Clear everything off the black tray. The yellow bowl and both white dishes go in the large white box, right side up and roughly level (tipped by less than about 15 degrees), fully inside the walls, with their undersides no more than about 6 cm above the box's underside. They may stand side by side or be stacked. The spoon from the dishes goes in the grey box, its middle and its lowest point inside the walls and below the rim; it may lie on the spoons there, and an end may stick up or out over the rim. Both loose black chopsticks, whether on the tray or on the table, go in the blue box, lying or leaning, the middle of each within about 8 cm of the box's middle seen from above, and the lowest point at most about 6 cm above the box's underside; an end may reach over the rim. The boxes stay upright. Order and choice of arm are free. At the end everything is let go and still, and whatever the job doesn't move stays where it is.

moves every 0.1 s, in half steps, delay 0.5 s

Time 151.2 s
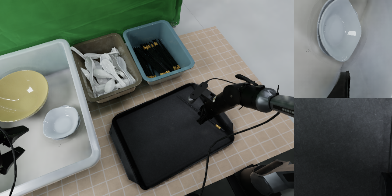C562 R552662319483597516569500573005 L417621284527569568539428558070

R500470504 L494500500
R502470505 L496500500
R502476505
R500476504
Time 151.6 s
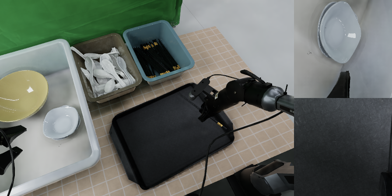C562 R552656319483597516569500573005 L415619284524569568540429558070

R500474504
R500476506
R500480506
R500484504
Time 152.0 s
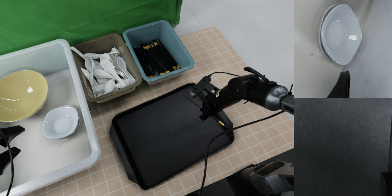C562 R552653319483597515569500573005 L415619283523569568540429558070

R500486504
R500486504
R500486504
R500490504
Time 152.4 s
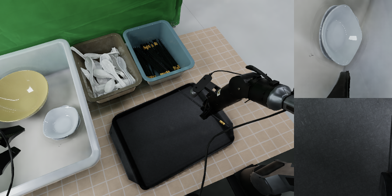C562 R552652320483597515569500573005 L414619283523569568540429558070

R501494503
hold
hold
hold
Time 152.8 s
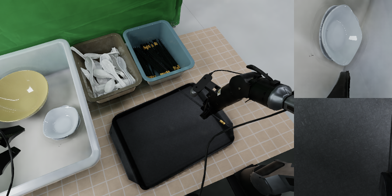C562 R552651320484597516569500573005 L414619283523569568540429558070

hold
R492486516502504501496
R483470534503508503496
R475458548505510504496
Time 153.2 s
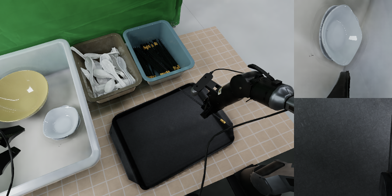C562 R552650320484597517569499573005 L414619283523569568540429558070

R473456554505510504496
R470460555503512503496
R469460557503512503496
R467464558503512503496
R467466558503510503496
R464470561503510503496
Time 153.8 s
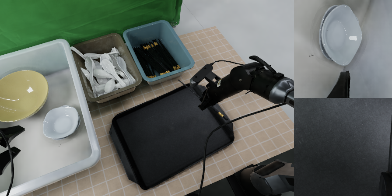C562 R549644327482596521572498569005 L414619283523569568540429558070

R463472563503510503496
R460476564503510503496
R460480564502510505496
R460486566502510505496
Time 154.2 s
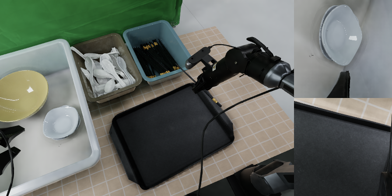C562 R544636337482595526577497564005 L414619283523569568540429558070

R459488568505508504496
R456494569505508504496
R456498569505508504496
R454504568505508504496
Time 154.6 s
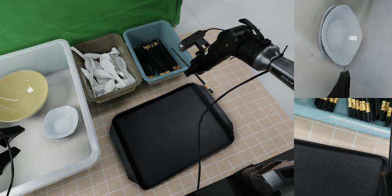C562 R538630349481593531581497558005 L414619283523569568540429558070

R454508568503506503496
R453512567503506503496
R453514567503506503496
R453522566503506503496
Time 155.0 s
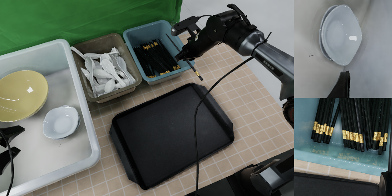C562 R531627363480591536585498553005 L414619283523569568540429558070

R453528566501506503496
R453542555500506500496
R454554547498506499496
R460570525493506497496
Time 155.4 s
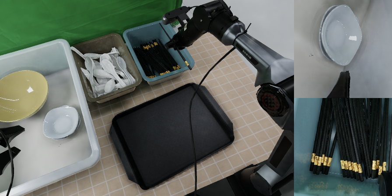C562 R524627375479590539587498549005 L414619283523569568540429558070

R468580511491504496496
R477584500490502494496
R479584498490502494496
R482570502493500495496
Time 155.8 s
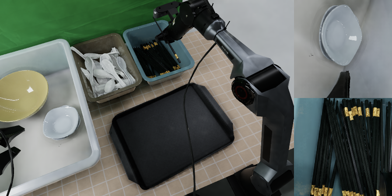C562 R517633385480589541589499546005 L414619283523569568540429558070

R483560504494500498496
R487546506
R489536506498500499496
R490528505
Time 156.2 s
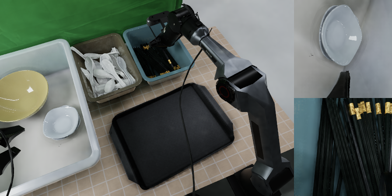C562 R513644386484592537590499544005 L414619283523569568540429558070

R490524503498498499496
R490522503
R490522503
R494518500
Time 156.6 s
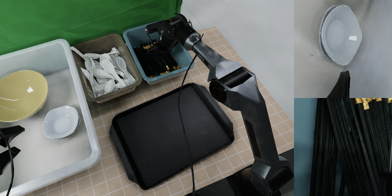C562 R512654386486594533590498543005 L414619283523569568540429558070

R494514498
R494510498500498500514
R493508497500498500514
R493508497500498500510
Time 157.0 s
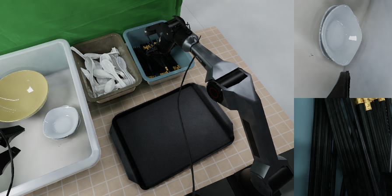C562 R512657387486594532590498543005 L414619283523569568540429558070

R494508498
R494508498
R496508499
R500486496502500501500
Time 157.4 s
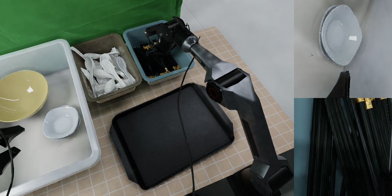C562 R512658387487594532590498543016 L414619283523569568540429558070

R504464491504500501500
R509428482509500505540
R512394479516500508540
R516382474521500512538
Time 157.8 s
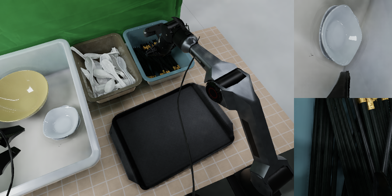C562 R511658387486594532590499543017 L414619283523569568540429558070

R519382469523500513519
R517404472521500512507
R515422478518500509500
R509454488510500506500
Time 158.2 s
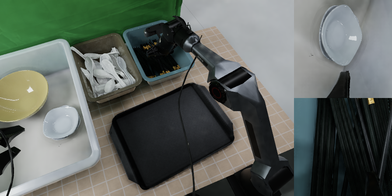C562 R513651384485593534590499543051 L414619283523569568540429558070

R506476496
R503488499
R503492499
R502490501
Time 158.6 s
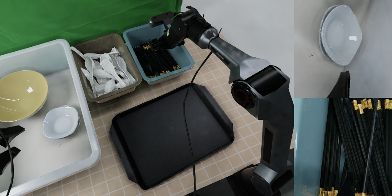C562 R515635379479587544590500544069 L414619283523569568540429558070

R502490501
R500490500
R500492500
R500496500
